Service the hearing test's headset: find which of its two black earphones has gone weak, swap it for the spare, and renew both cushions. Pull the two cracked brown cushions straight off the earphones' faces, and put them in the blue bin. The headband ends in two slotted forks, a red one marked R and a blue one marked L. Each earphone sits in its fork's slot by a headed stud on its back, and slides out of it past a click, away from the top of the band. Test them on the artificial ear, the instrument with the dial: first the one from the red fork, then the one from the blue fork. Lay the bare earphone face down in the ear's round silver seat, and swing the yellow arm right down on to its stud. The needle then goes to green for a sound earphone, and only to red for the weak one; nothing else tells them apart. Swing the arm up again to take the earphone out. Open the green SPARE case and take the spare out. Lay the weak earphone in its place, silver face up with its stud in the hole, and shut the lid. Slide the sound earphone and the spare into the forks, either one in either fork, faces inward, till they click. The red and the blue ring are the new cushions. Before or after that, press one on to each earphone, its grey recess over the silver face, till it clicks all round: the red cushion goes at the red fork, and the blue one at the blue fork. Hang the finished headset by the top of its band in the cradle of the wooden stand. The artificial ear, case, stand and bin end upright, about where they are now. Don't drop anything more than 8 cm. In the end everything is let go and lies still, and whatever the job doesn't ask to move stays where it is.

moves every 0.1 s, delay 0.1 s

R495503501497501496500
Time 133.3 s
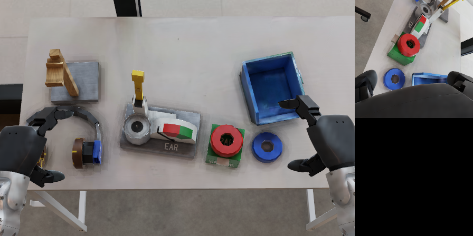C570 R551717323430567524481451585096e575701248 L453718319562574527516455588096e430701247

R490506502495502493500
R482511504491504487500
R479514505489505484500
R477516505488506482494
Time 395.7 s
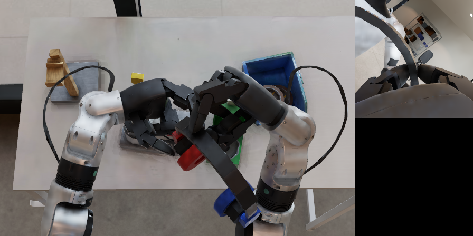C570 R507660305425499434460421547009e536705279 L505684312561484422578490562049e458698281

L501495498502502499506
L496497505502502499505
L491499511501501499505
L490501513501500500505
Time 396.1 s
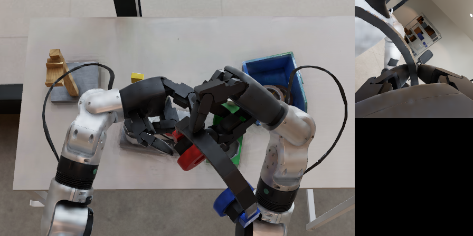C570 R507660305424498435460421548009e536705279 L504683313559484421578489561050e458696282

L491502512501500500505
L493501510501500500505
L494501509500500500505
L494501507500500500505
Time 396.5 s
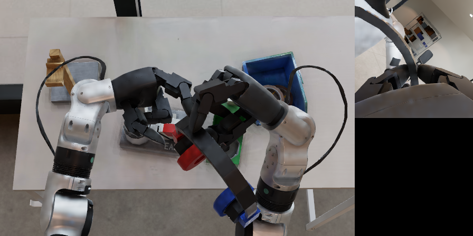C570 R507660305424498435461421548009e536705279 L501684317560484421578489562050e459693284

L494501507
L495500507
L495500507
L496500505
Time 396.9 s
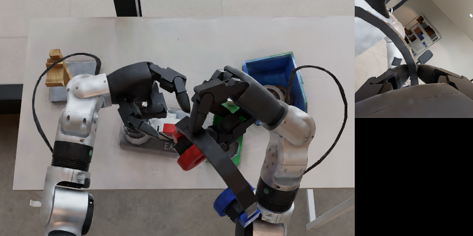C570 R507660305424498435461421548009e536705279 L499684320560484422578489562050e459691286

L498500502
hold
L501498499
L501498499
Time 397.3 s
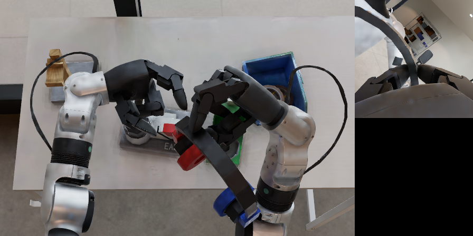C570 R507660305424498435461421548009e536705279 L498685320560484422578489562050e460690286

L501498499
L501498499
L501498499
hold
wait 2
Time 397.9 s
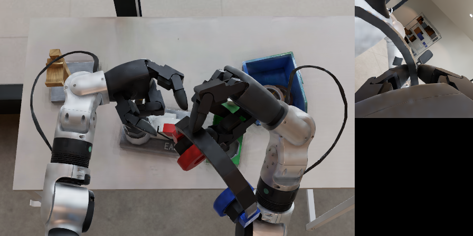C570 R507660305424498435461421548009e536705279 L498684320560484421578489562050e459690286

hold
L495496498505499499500
L491492496509497499500
L485487493515494498500
L481484492519492497500
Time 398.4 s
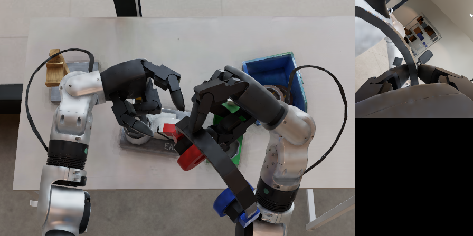C570 R507660305424498435461421548009e536705279 L496682319562492422576483562050e456691285

L479481491522491496500
L479480491522491496500
L479480490522491496500
L478480491522491497500
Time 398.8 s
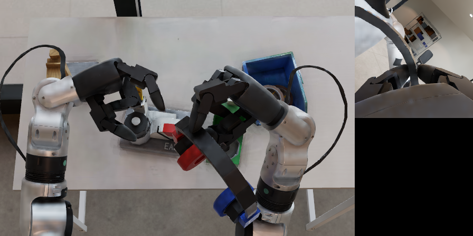C570 R507660305424498435461421548009e535705278 L489676315570511429569465563050e450693281

R493507503498502502494 L477480491522491497500
R486513505496504504494 L477481491522490496500
R478522507493506507494 L479483492520491496500
R473526508492507508494 L480484492519492496500
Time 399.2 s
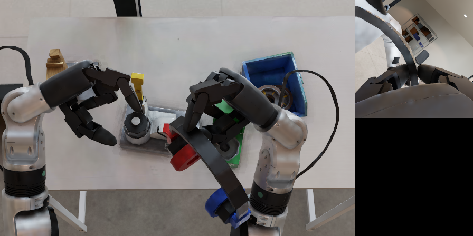C570 R503664307422491438467422553009e533707275 L481669312577526441562447558050e445694278

R481518505495505505494e488510484 L486490496511494497500e493500495
R490507501e502505493 L492496499505496498500e496501497
R492506500499502501494 L493497500504497499500
R493504498498500503494e501504494 L494498500503497499500e497500498
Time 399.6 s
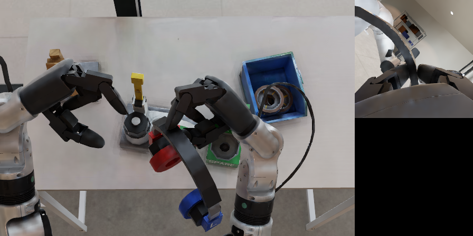C570 R498669309418485444473424559009e530710271 L478666310579531448559440554050e443694277

R495502498499499503494e503503496 L495500500e498501498
R498500498e508501500 L497501501e499501498
R499499497e509501500 L497502502e499501498
R489509500496501505494 L491497499505496499500
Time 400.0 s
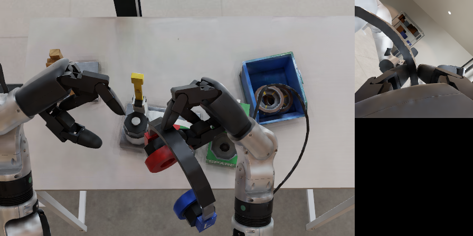C570 R497670309418484445474424560009e532711270 L478665310580533449559438553050e443694277

R489509500496501505494e496505491 L491497499505496499500e496500497
R492506501498501502494e501503495 L494497499503497499500e497500498
R498502500e509501500 L497499500e499501499
R489510502497503504494 L492495498506497498500
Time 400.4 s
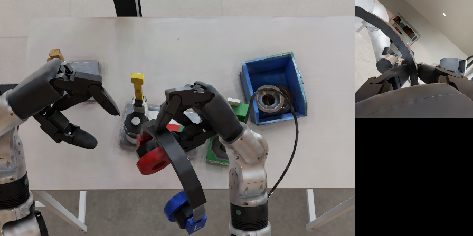C570 R494673310418480447477426563009e532713268 L476664309581535453557436551050e442694276

R489509501497502505494e498504493 L492496498505497498500e497500497
R492506501499502503494e502502496 L494498499504498499500e497500497
R493507501499502502494 L494498499503497499500
R495504500499501503494e502502497 L495498500503498499500e498500498
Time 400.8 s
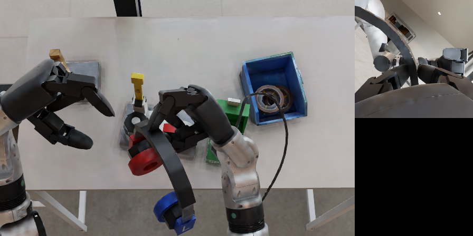C570 R491675311417475450482427566009e532713267 L474663309583537457555432548050e441694276

R497502500e505501499 L496499500e499500499
R489510502497503504494 L491495498506497499500
R489509502497502505494e496502495 L492495498505497499500e497500498
R493506501498501503494e501501498 L494497499503497499500e498500498
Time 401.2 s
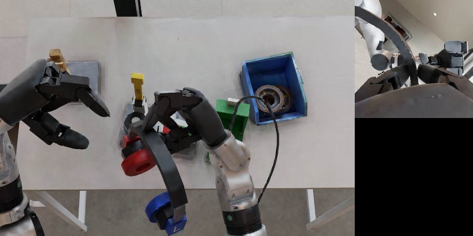C570 R488678311417469453487429569009e532714266 L472661308584538462553429546050e441693275

R498502500e509500502 L497501500e499501499
R489508501497503505494 L492496498506497499500
R490507501497503505494e496501497 L492497498506497499500e497500498
R488511502497503505494 L491496498507496500500
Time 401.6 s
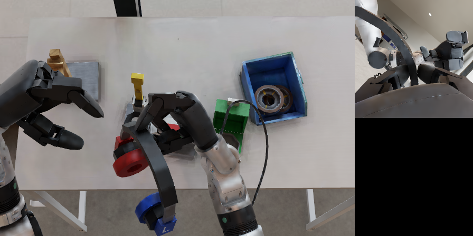C570 R485681312417465456491431572009e532714265 L471660307585540466552426543050e440693275

R493507501e500500500 L494498499503498500500e498500498
R496504500e503500501 L496499500e498500498
Re508500502 L498501500e499501499
R491506502497503504494 L494498497507496499500
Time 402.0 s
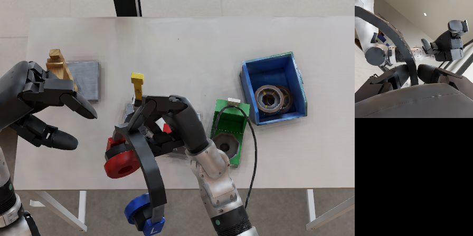C570 R484683313416465459493432573009e532714265 L470659307586541468551425541050e439693275

R491506502497503505494e496499500 L494498497507496499500e498502497
R494504501499502503494e500499501 L495499498505497499500e498502497
R490510502498503503494 L492497497508495499500
R491507502498503504494 L492500493515493498500
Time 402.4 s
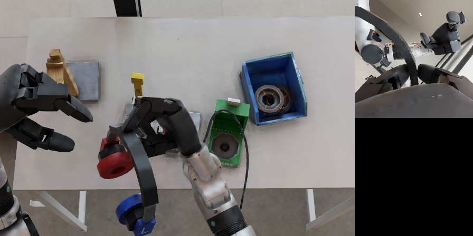C570 R481686314416460463498435576009e531714265 L468658305587543475549421536050e439694273

R495504501499502503494 L494503490520491498500
R499500499 L501512489521490498500
R500498498 L506517488522490498500
R500498498 L513525486522490498496
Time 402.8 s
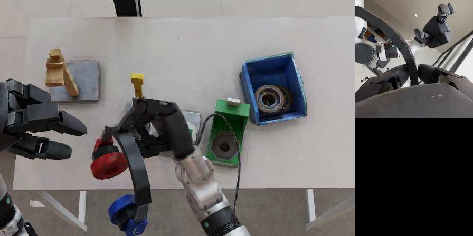C570 R479688314417457465500437577009e530713265 L468661301590543494544412520050e441700270

R500498498 L517528486522490498500
R500498499 L513521491514493500500
L512518492513494501500
L511519493511495500500
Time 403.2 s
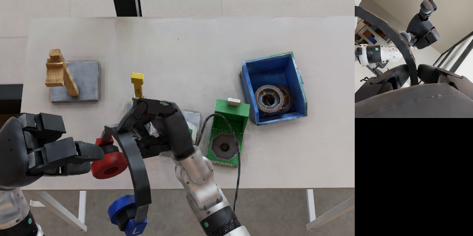C570 R479687314417457465501436577009e529713265 L474669297591540513540408502050e448709264

L512521493511495500500
L509517494509495500500
L508515495507496500493
L507513496505497500493
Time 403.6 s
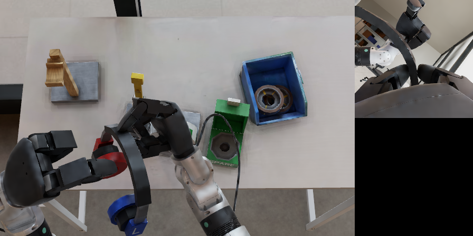C570 R479687314417457465501436577009e529713265 L477673294590537522539408493048e453712261

L506511497503498501495
L505510498503498501500
L505510498503498500500
L505511498502498500500
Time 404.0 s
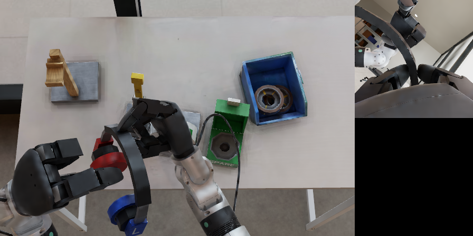C570 R479687314417457465501436577009e529713265 L478675293590536526540409489045e456714260

L505511497502498500500
L503508498
L502505499
L501504500
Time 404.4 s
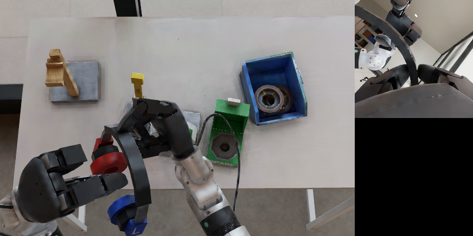C570 R479687314417457465501436577009e529713265 L479677293589535529540409486045e458715258

L501504500
L501504500
L501504500
L501503501
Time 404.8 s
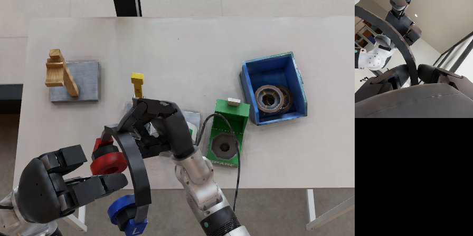C570 R479687314417457465501436577009e529713265 L479678293589535530540409487045e458715258

L501502501
hold
hold
hold
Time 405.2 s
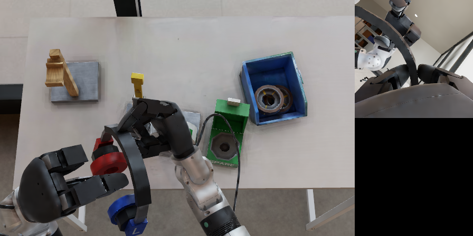C570 R479687314417457465501436577009e529713265 L479678293589535529540409488045e459715258

hold
L504502501
L508503502
L512505504
L513505504
L512504504
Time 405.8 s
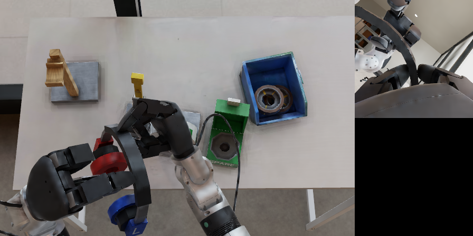C570 R479687314417457465501436577009e529713265 L483680294589535529539409489045e461715258

L510503503
L509503503
L509503503501499501500
L508502503
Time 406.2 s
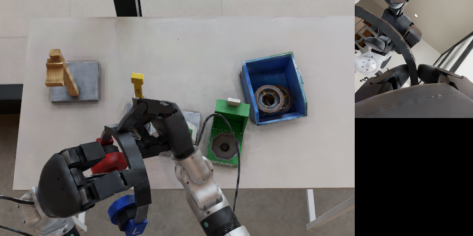C570 R479687314417457465501436577009e529713265 L486681295589535529540409489045e464716258

Re500500499 L506501502e501500500
L505501501
L505501501
L503500500
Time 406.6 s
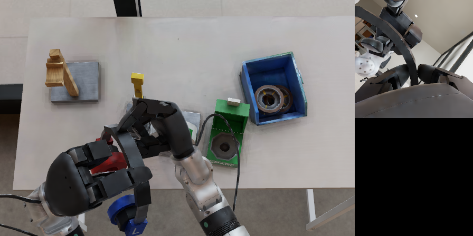C570 R479687314417457465501436577009e529713265 L488682296588536530541409489045e465716258

hold
L501499500501501500460
L501499500501501500460
L501499500501500500469
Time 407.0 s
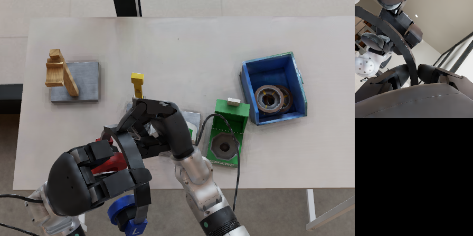C570 R479687314417457464500436576009e529713265 L488682296588536530541409489015e466716258

L500499499501500500487
L500499499501500500494
L500499499501500500494
L500499499501500500494
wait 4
R500501500499500500536
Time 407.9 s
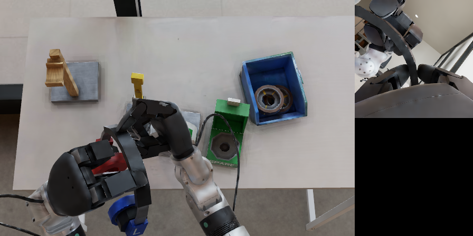C570 R479687314417457464501435576010e529713265 L488682296588536530541409488009e466716258

R500501500499500500536
R500501500499500500528
R500500500500500500519
R500501500500500500513
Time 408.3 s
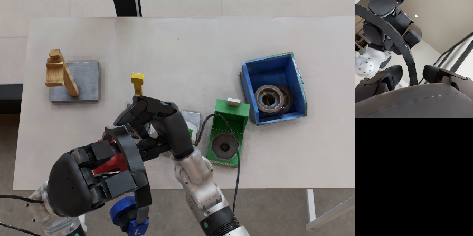C570 R479687314417457465501436577031e529713265 L488682296588536530541410488009e466716258

R500500500500500500509
R500500500500500500507
R500500499500500500506
R500500499500500500506
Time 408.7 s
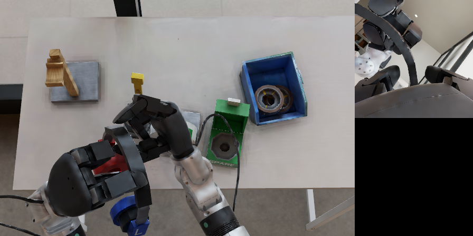C570 R479687314417457465501436577035e529714265 L488682296588536530541410488009e466716258

R500500500500500500505
R500500500500500500505
R500500500500500500505
R506504503500500500505
R512507505500500500505
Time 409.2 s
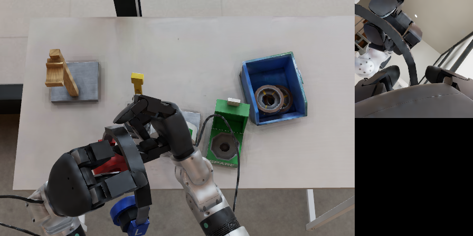C570 R480688314417457465500436577036e530714265 L488682296588536530541410488009e466716258

R514507506500500500505
R515504506500500501505
R513503505500500501505
R512503505500500501505
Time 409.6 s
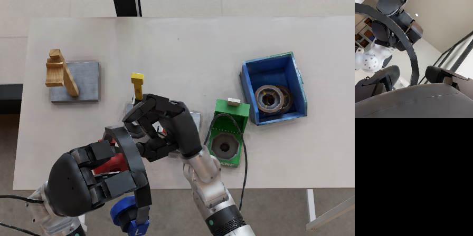C570 R483690316417458464500436577036e531714266 L488682296588536530541410488009e466716258

R510502505500501501505
R510502505500501501505
R510502504501501501505
R510502504501500501505
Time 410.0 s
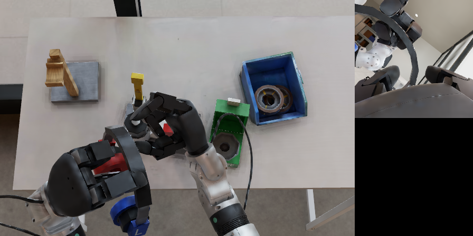C570 R486691317417458464500436577036e532713266 L488682296588536530541410488009e466716258

R508501503500501501505
R505500503500501501505
R504499502500501501505
R503499502500501500505
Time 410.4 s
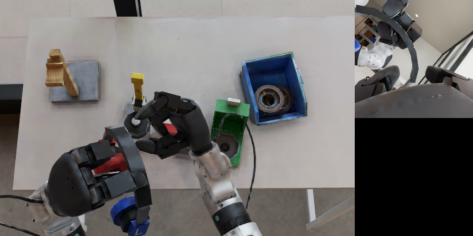C570 R487692317417457464500436577036e533713267 L488682296588536530541410488009e466716258

R503499501500500501505
R503499501500500500505
R502500502500500501505
hold
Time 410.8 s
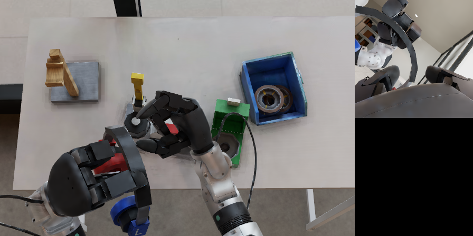C570 R487692318417457464500436577036e533713267 L488682296588536530541410488009e466716258

hold
hold
hold
L493503507500496500494
L487506514501491500494
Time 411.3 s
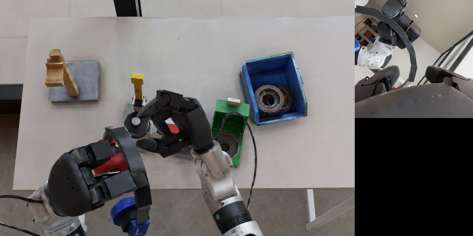C570 R488692318417457464500436577036e533713267 L488682296588535531540409488009e466715259

L479509523503486501494
L475512528504482502494
L479510523503485502494
L479512523503485502494
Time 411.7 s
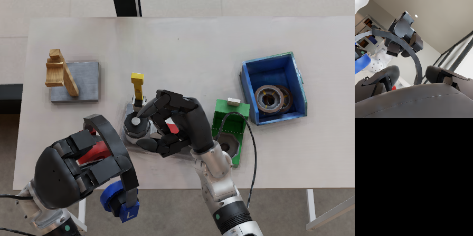C570 R488692318417457464500436577036e533713267 L479685305580534549543410492009e465714263

L477512526504484503494
L481511522503486502494
L481512522502484502494
L479513525503482502494e496497505
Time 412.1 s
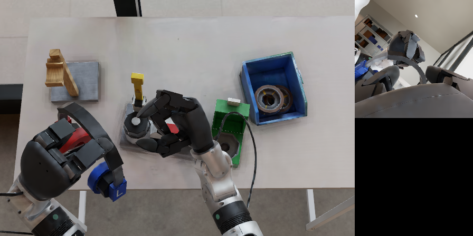C570 R488692318417457464500436577036e533713267 L472688312571532563544410496009e465712267

L479513528504479503494
L482517528502478505494
L485513525503477504494
L486512524503477504494
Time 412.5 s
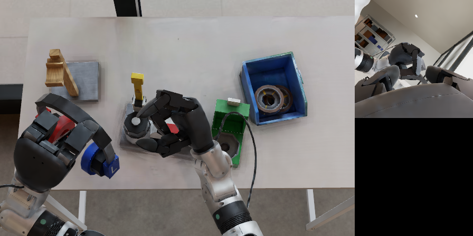C570 R488692318417457464500436577036e533713267 L466692321553528580545411502009e466711268

L491507516502484504494e500507487
L498501508502493504494e497505492
L502496502502499502494
L503494500503501501494
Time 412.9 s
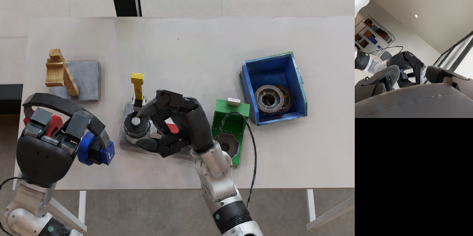C570 R488692318417457464500436577036e533713267 L463694325540530587547412508009e467713265

L502496500
L502496500
L500498500
hold
